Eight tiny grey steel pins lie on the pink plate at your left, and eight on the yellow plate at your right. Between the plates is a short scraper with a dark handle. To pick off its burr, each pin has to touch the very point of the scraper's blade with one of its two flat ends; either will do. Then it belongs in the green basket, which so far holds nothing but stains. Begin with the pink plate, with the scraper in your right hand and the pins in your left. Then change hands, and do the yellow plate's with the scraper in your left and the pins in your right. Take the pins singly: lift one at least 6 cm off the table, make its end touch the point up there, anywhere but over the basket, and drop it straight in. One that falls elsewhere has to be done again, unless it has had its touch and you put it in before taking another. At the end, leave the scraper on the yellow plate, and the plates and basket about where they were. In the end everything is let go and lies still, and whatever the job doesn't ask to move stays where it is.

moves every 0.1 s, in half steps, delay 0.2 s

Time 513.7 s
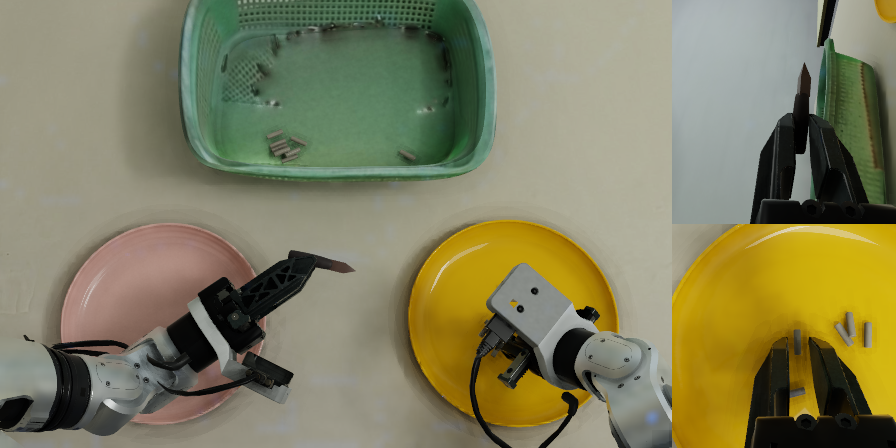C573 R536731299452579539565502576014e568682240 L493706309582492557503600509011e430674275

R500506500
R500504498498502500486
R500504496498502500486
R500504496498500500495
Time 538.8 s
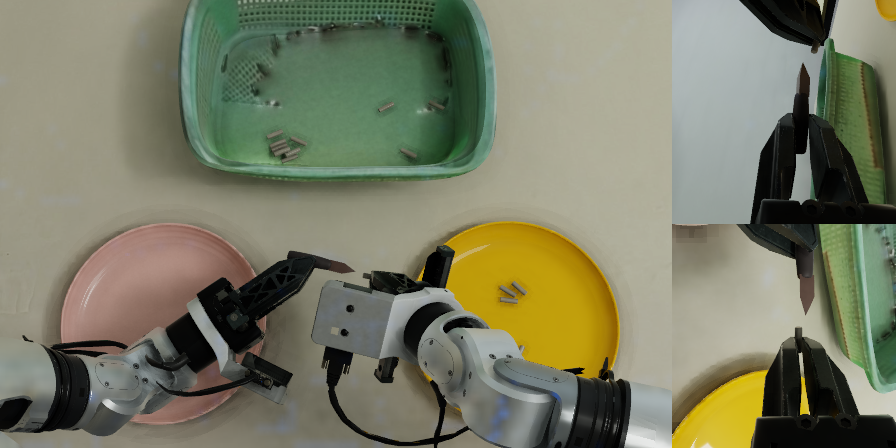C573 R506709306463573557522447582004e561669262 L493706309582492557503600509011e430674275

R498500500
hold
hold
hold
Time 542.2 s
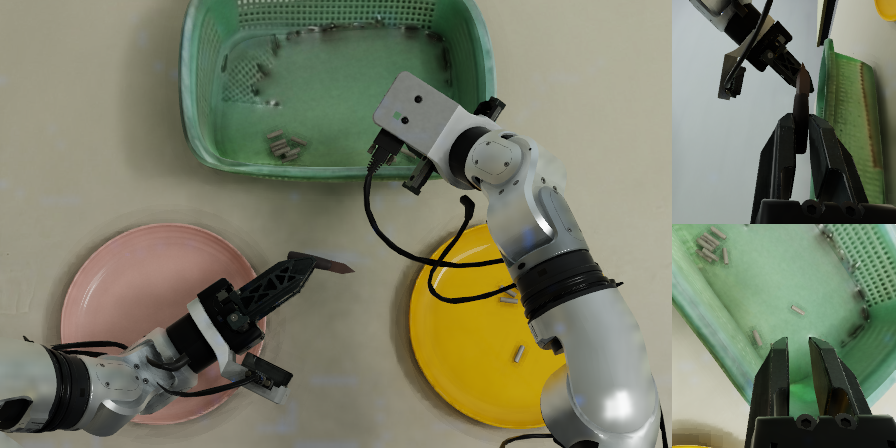C573 R515711343459572556554470578014e545672275 L493706309582493557503600509011e430674275

hold
hold
hold
R509498481498486494500
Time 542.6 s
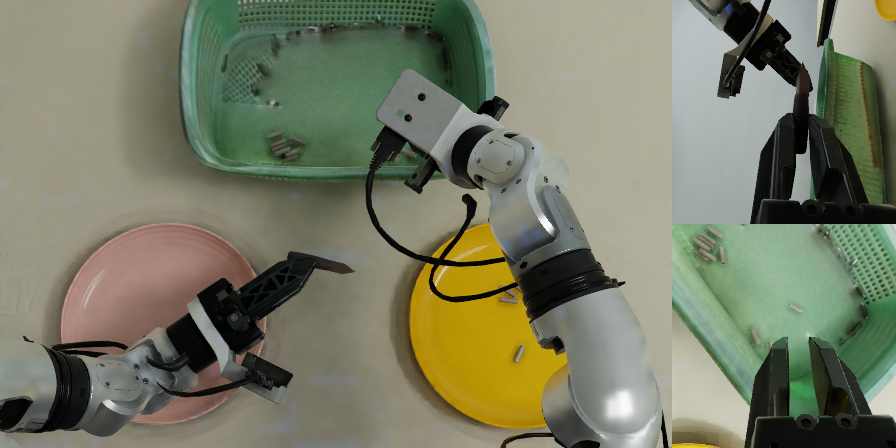C573 R516710343459572556555470578014e545671274 L493706309582493557503600509011e430674275

R519494464497474488500
R533492435494452478500
R537494415494436470500
R541500404493426466500
R536508403491422467500
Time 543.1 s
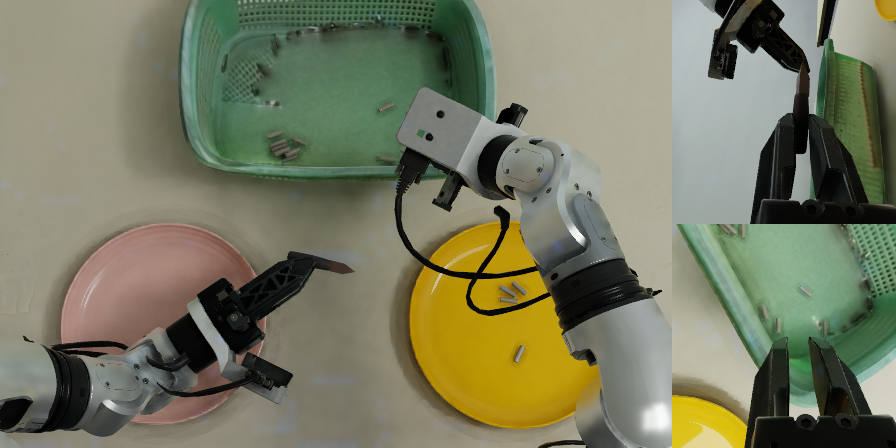C573 R521708336456576547540469586014e551669271 L493706309582493557503600509011e430674275

R535518409491422467500
R539522415491424467500
R540530421491424467500
R544536424491426465500
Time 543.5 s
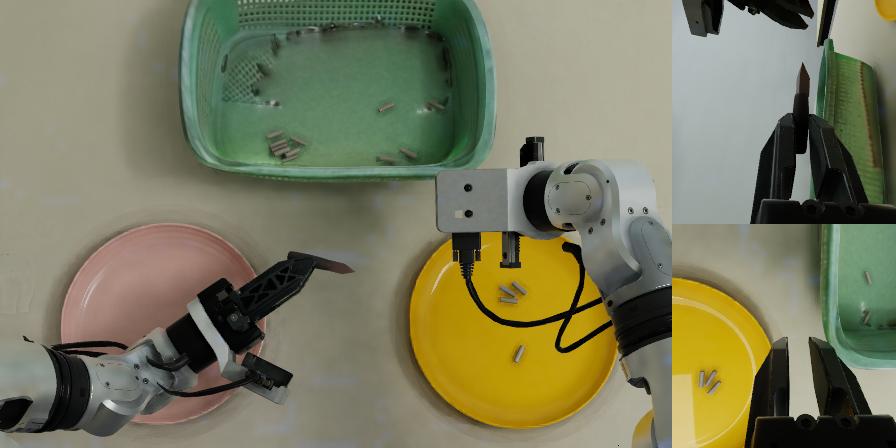C573 R528709320455586523492470595014e558665266 L493706309582493557503600509011e430674275

R544538426491426465500
R546540424489428467500
R543546430489434469500
R541550435490438471500
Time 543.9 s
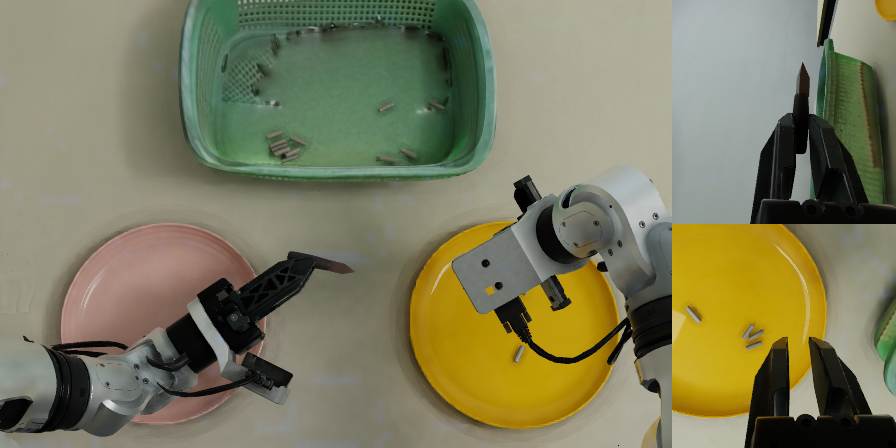C573 R535713308468595502446480582014e559665265 L493706309582493557503600509011e430674275

R538554443492446473500
R532558447492450475500
R523552462493462483500
R518544473495474486500
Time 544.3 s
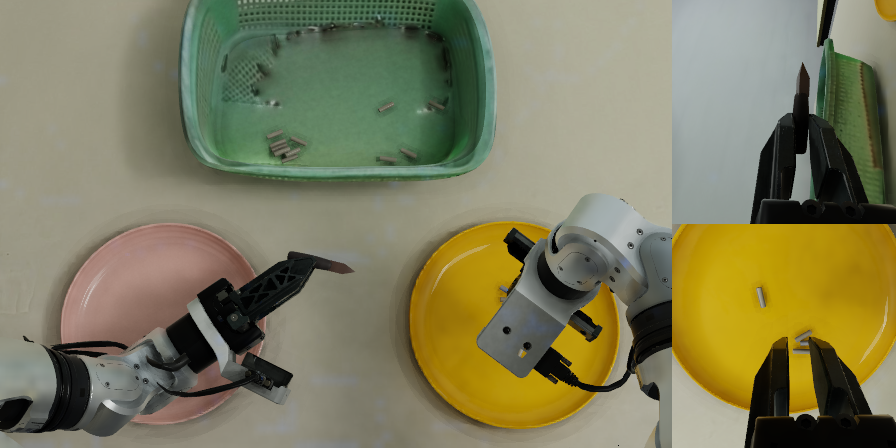C573 R541720299485598490419494558014e559667265 L493706309582493557503600509011e430674275

R511528483495486492500
R511516489496496494500
R505510492
R506508494
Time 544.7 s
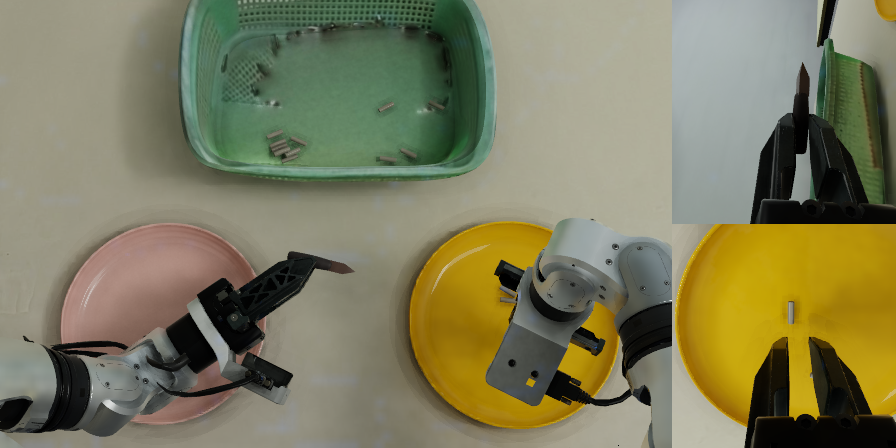C573 R543726295494599487411500546014e559668265 L493706309582493557503600509011e430674275

R504508494
R503508492
R504506494
R502504496
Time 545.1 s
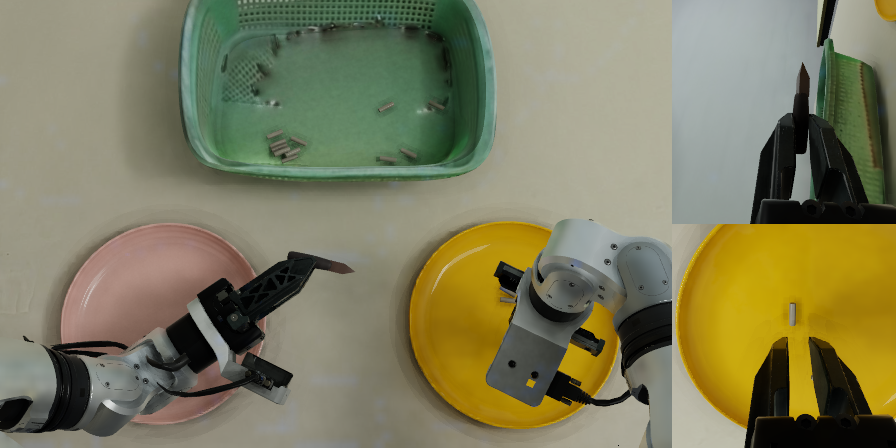C573 R544726295494599486411501545014e559669265 L493706309582493557503600509011e430674275

hold
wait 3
R500508494500500498500
R497516490498500494500
R495516490498498494500
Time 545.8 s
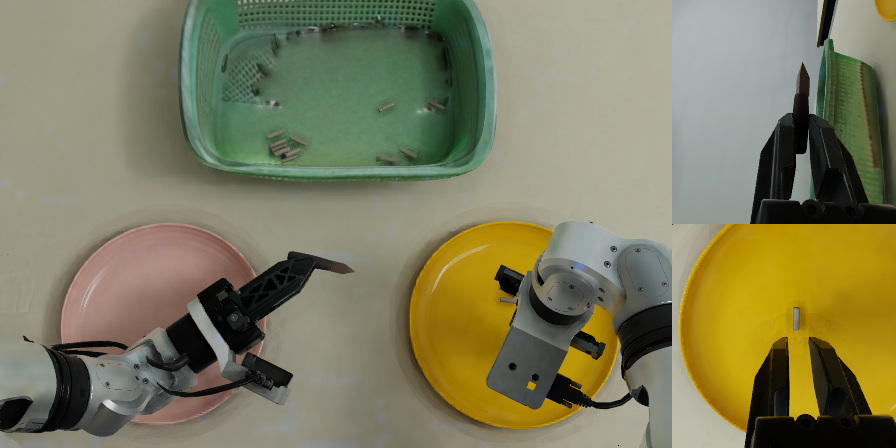C573 R544727294494599485411502546014e559669265 L493706309582493557503600509011e430674275

R496516496
R498516498
R498516500
R502514500
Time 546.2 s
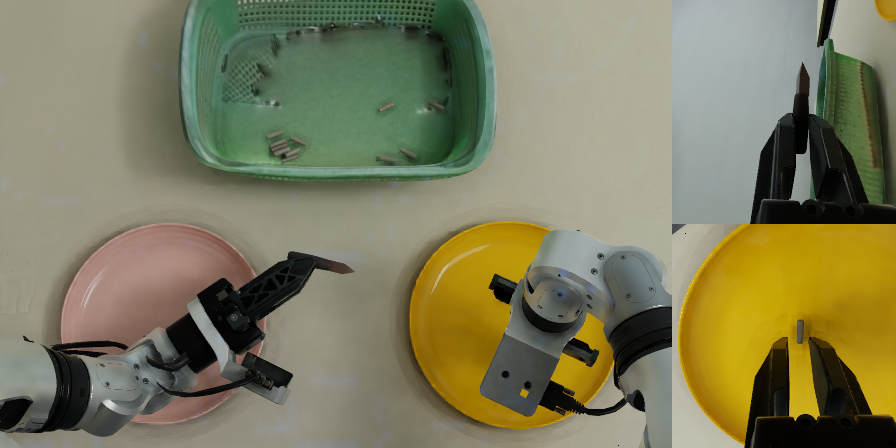C573 R543730293497599484411505545014e559670265 L493706309582493557503600509011e430674275

R500512498
R502508498
R500506498
R500504500500502500486
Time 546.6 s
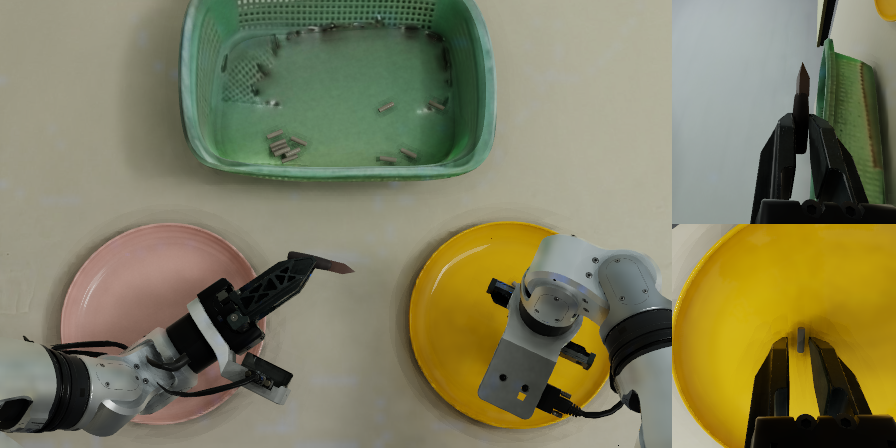C573 R543732292497599484411505545014e558671265 L493706309582493557503600509011e430674275

R498504498500502500486
R502504496498500498495
R502504496
R504504496
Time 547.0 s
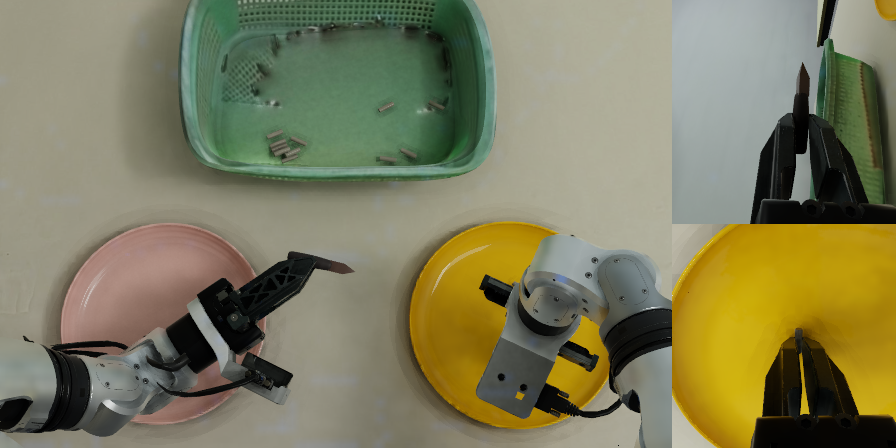C573 R543732293496599485411503545003e558671265 L493706309582493557503600509011e430674275

R502504496
R502504496
R502504496
R502504496
R502504496
R502492498
R502478498
R486464505505518508497
R463452515514534519497
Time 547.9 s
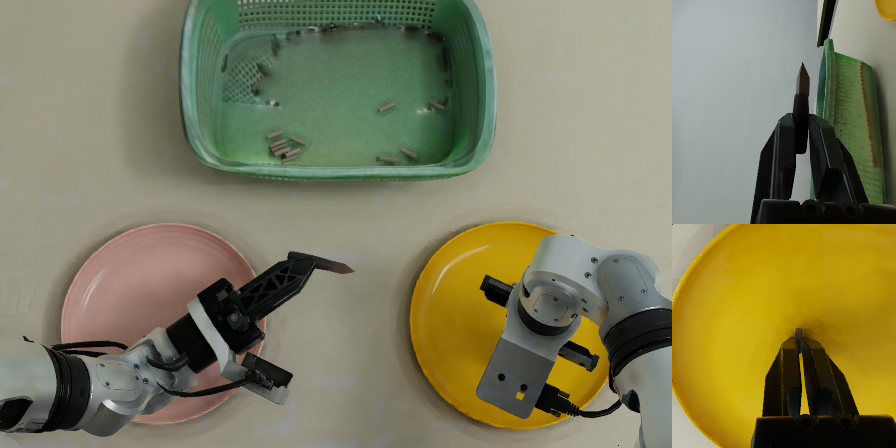C573 R544732292498599484411505545004e559671265 L493706309582493557503600509011e430674275

R446452524520548526497
R434454529524554530497
R428456530527560534497
R430456530527562536497
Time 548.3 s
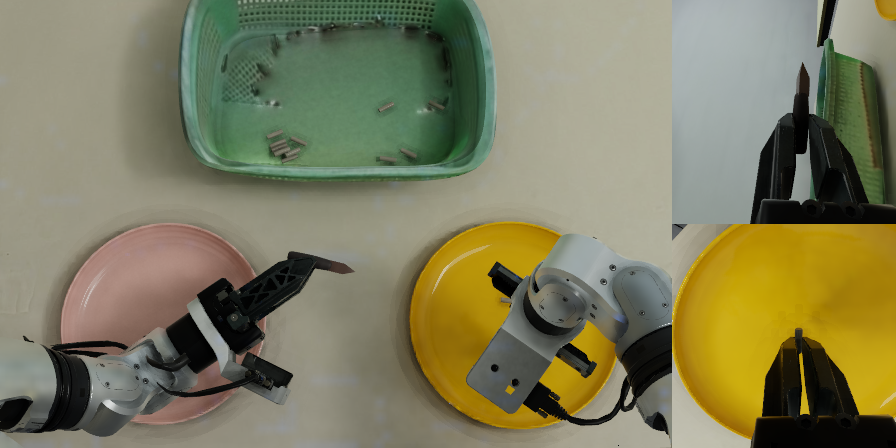C573 R540726294487599492422495562004e562668261 L493706309582493557503600509011e430674275

R428454532527564536497
R430454532527564534497
R432454531529566534497
R436454529529566534497
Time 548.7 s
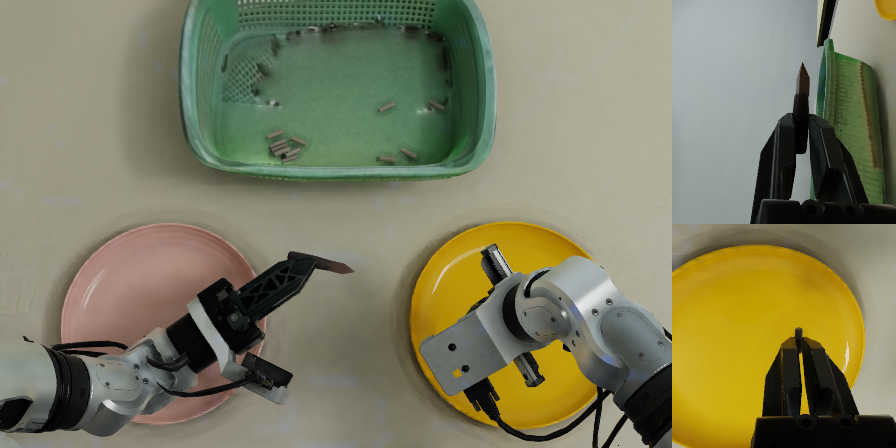C573 R528720298470594515453471583004e566666256 L493706309582493557503600509011e430674275

R440456529527562532497
R444456529524560530497
R446460524520552524497
R450464522518546521497e457558546
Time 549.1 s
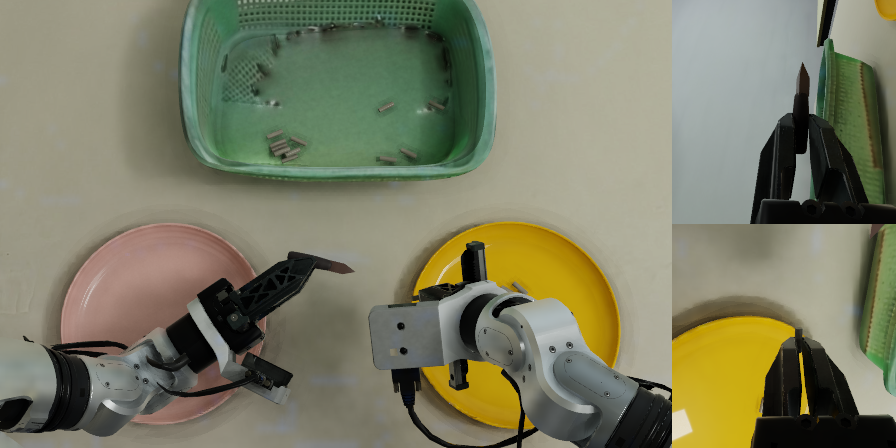C573 R516714303463583542494453588004e565668256 L493706309582493557503600509011e430674275

R463474517513528511497e459544539
R477478516510516503497
R495482514508508499497
R493486509
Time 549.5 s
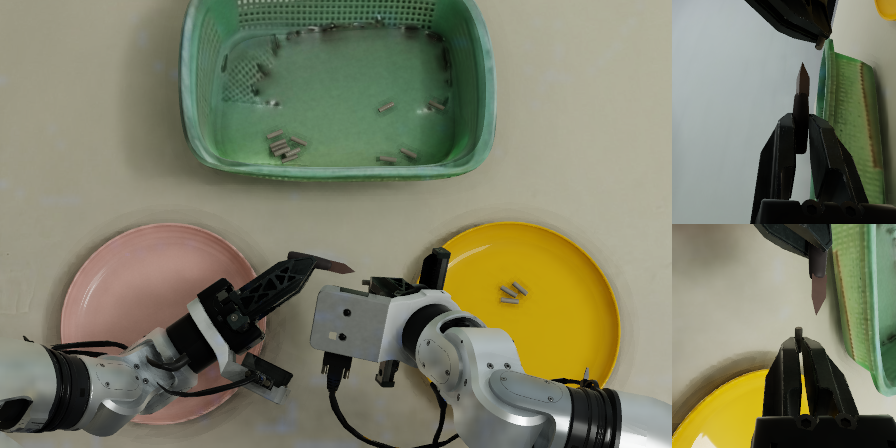C573 R506710305465576555519448583003e560676262 L493706309582493557503600509011e430674275

R501488508
R498490506
R496490504
R496490504
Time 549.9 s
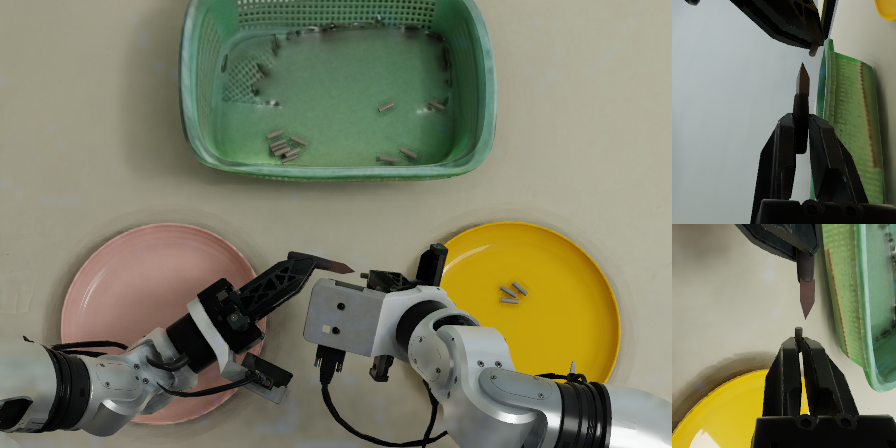C573 R506710306467575557520447582004e558676264 L493706309582493557503600509011e430674275

R498490504
R498494502
R498496502
hold
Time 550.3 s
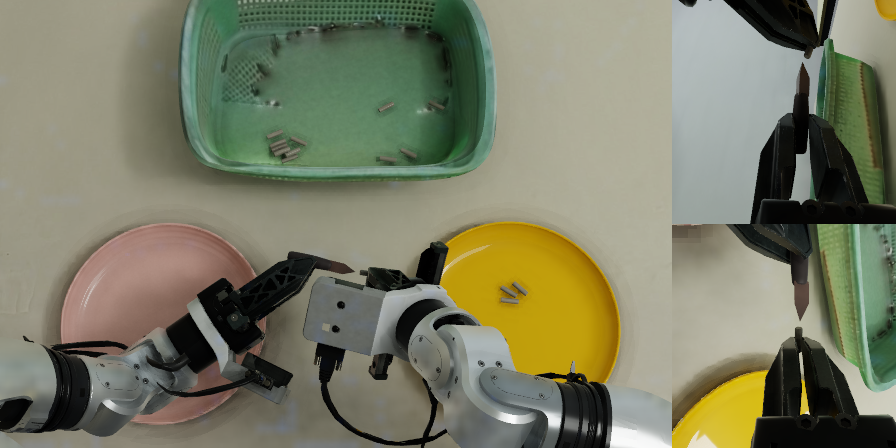C573 R506709306467574558521446581004e558676264 L493706309582493557503600509011e430674275

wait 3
L504500504
L507502508
L509502507
L507502508
L504500504
L506500504
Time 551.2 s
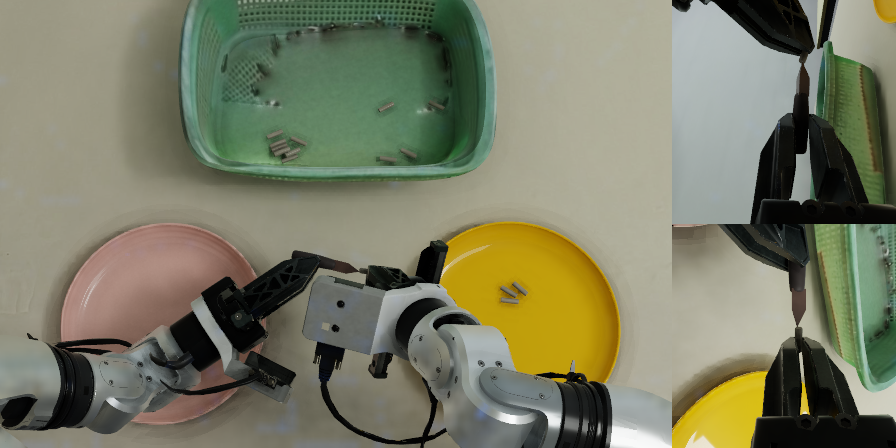C573 R506708306467574559521445581004e558676264 L494707310582492556502599510011e431674276

L504500504
L504500502
hold
hold
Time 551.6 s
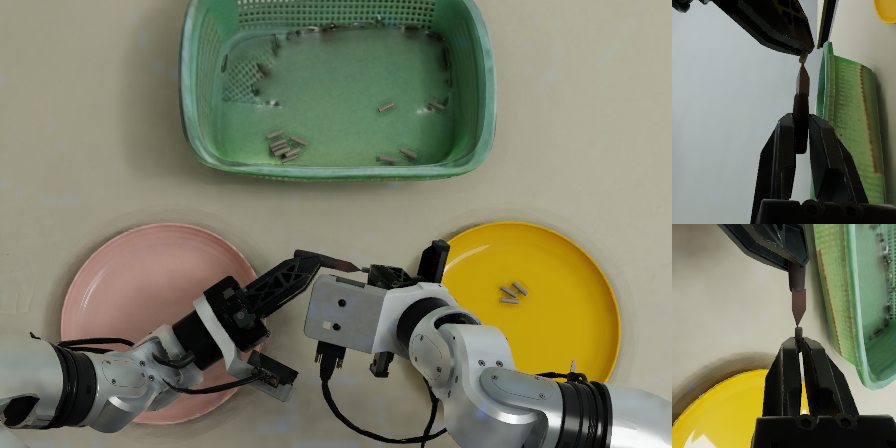C573 R506708307467574559521445581004e558676264 L494707310582492556502599510011e431675276

hold
R498500496
R496500496
R496500496
R496500498
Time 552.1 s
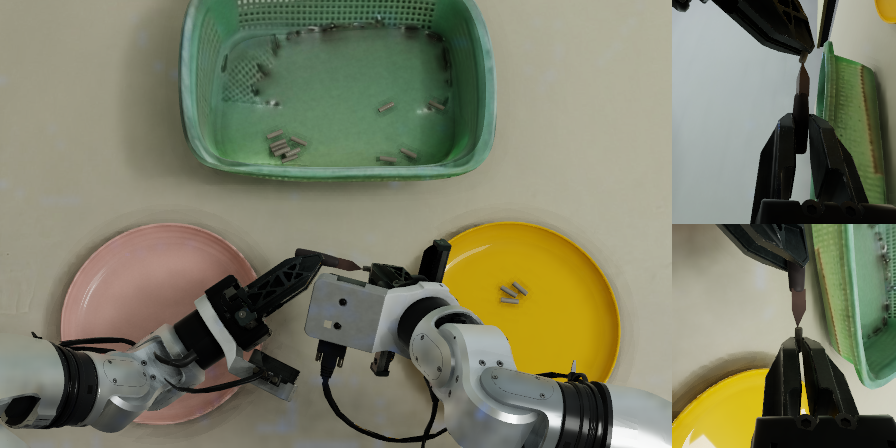C573 R506708307468574559522445580004e558676264 L495707310582492557503600510011e431675276

hold
R506502498 L494500496
R514502495 L487496493
R523500516 L488498495
R538500545 L492500497
R548498578500508498497 L496500496
R547500591498510498497 L496500498
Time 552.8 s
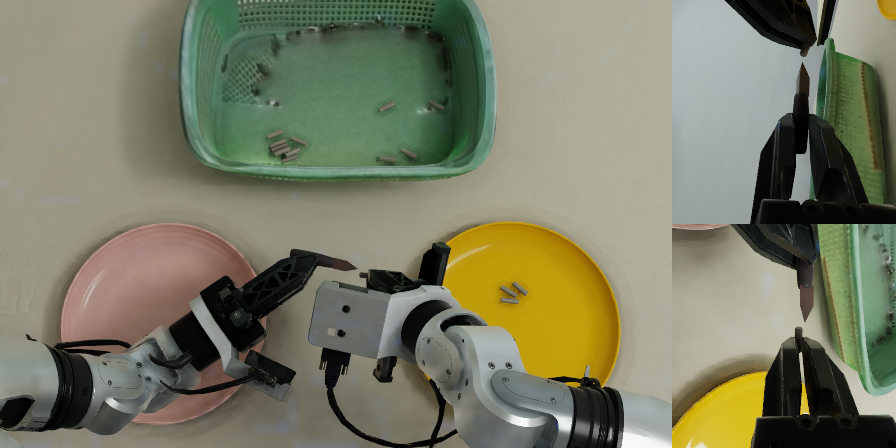C573 R506708307463573557519446582004e560675262 L493706310582493557503600509011e430674275

R544502605494518506497 L496500498
R543506613489524515497 L496500498
R541512617484534527497
R542516619479542534497
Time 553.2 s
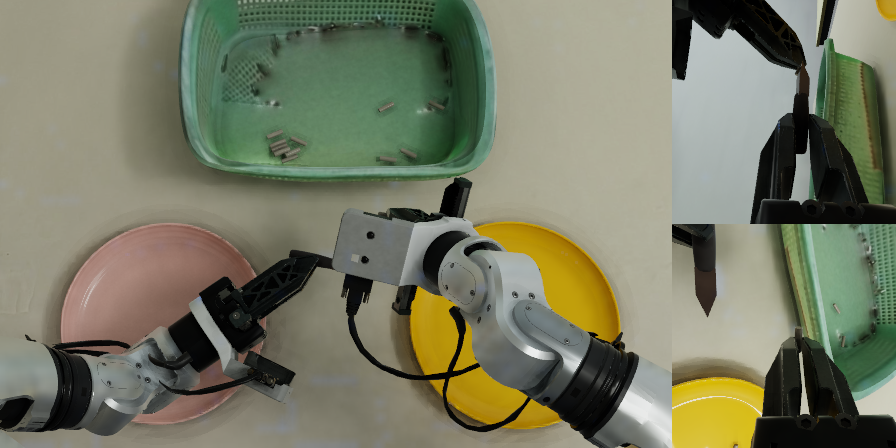C573 R510707321461573556524450583004e557673265 L493706310582493557503600509011e430674275

R538514599480542532497
R536510579484538527497
R536506545489526515514
R528502524494516506511
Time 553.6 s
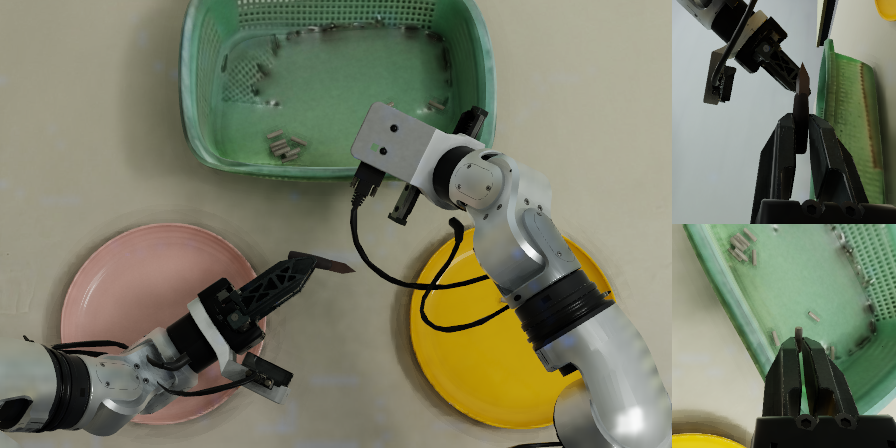C573 R511710339457572555546465582004e547675272 L493706309582493557503600509011e430674275

R527498510498510500508
R516496505500506498500
R514496503500506498500
R514498503500506498500
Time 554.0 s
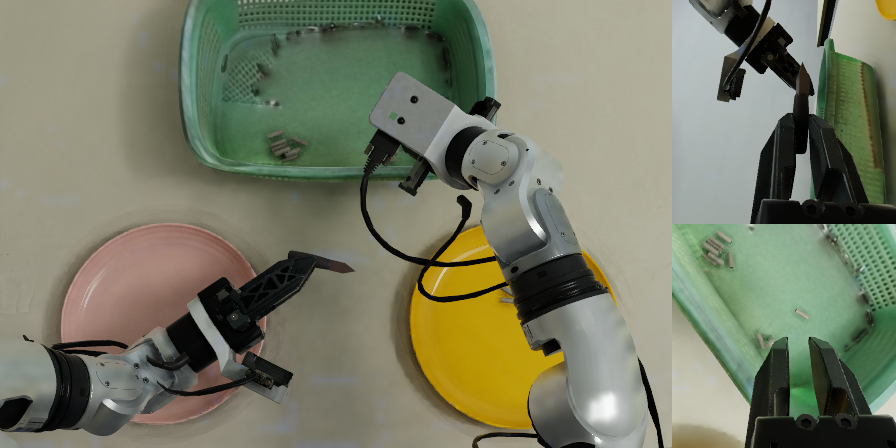C573 R514711343457572555553471579013e544674274 L493706309582493557503600509011e430674275

R512498503500506498500
R508498503
R506500502
hold
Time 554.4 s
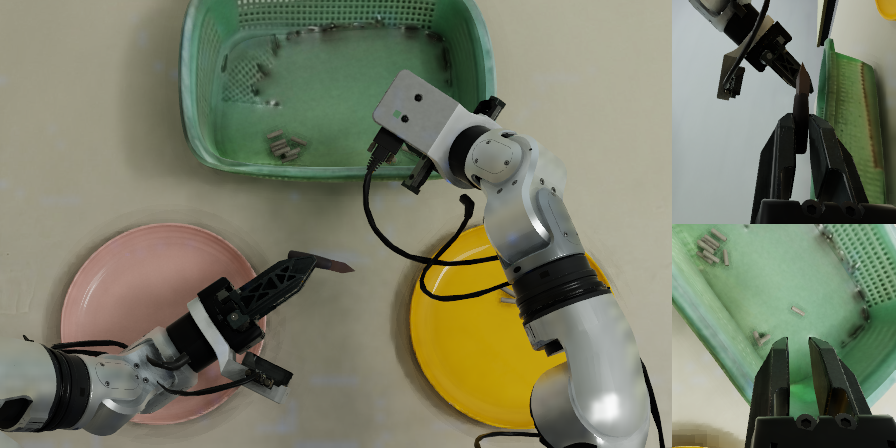C573 R515710343459572556555470578013e544674274 L493706309582493557503600509011e430674275

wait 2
R515498483496500498500
R528496468492498497500
R547494440483496493500
R554498419475494492500
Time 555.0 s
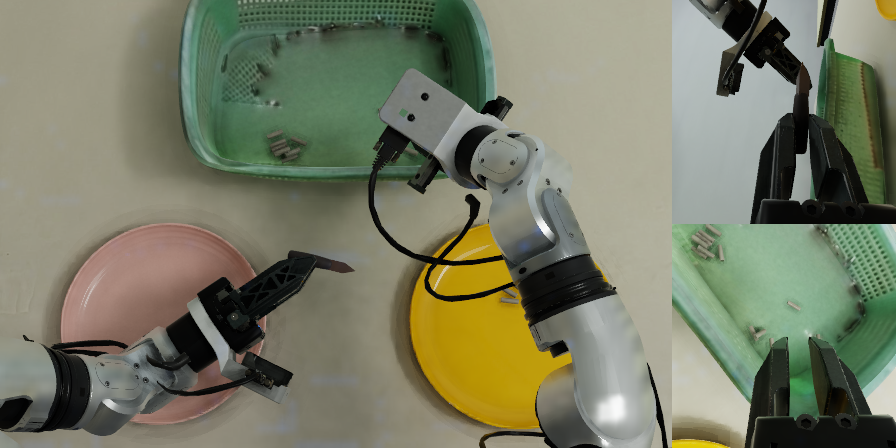C573 R518709342460573556556470578013e546673273 L493706309582493557503600509011e430674275

R565508409471494490500
R559516407469492490500
R557530411467492489500
R557540413465492489500
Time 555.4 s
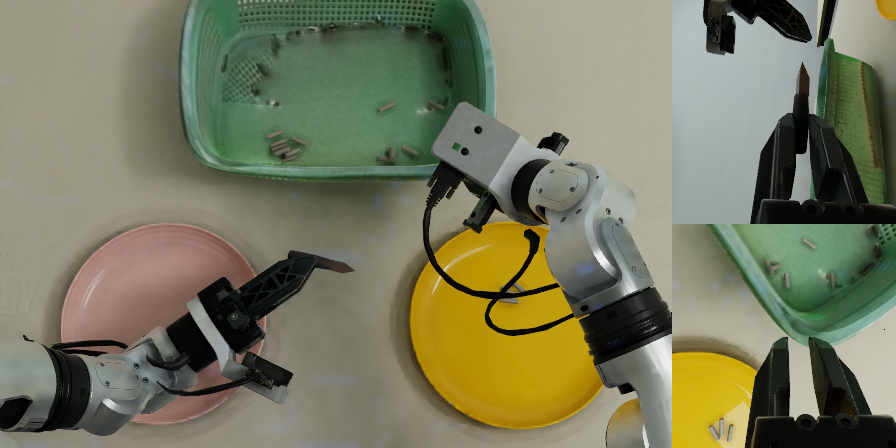C573 R530709329464582545553478582013e557670267 L493706309582493557503600509011e430674275

R552554424465492489500
R549560434467494489500
R542562447473494490500
R545562454477496490500
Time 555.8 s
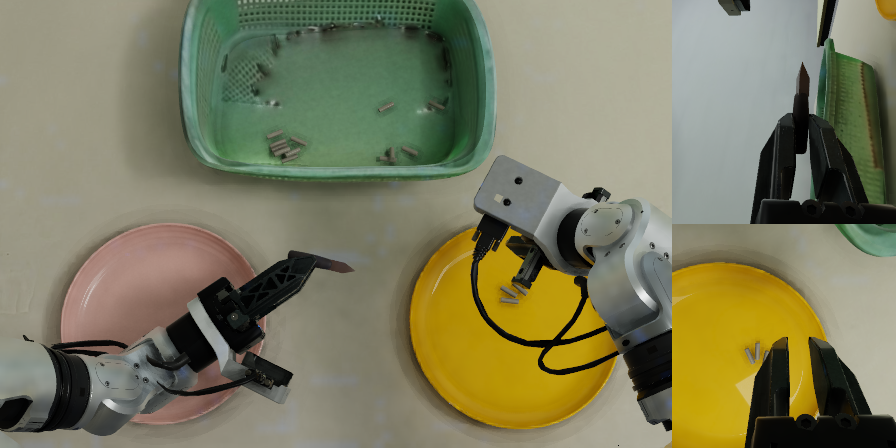C573 R539715315468591526548492587013e562669261 L493706309582493557503600509011e430674275

R532552469485498491500
R521542482492498495500
R509526491
R506514496
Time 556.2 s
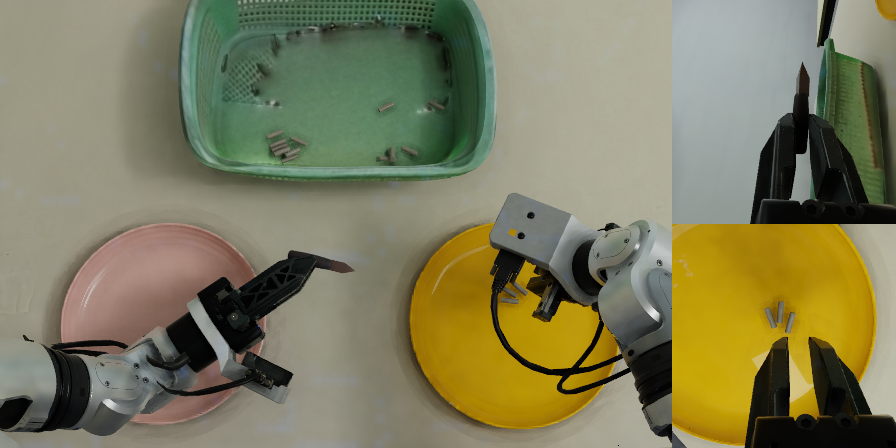C573 R545725308472595514546500589013e563671259 L493706309582493557503600509011e430674275

R506506498
R504504498
R504504498
R504506498
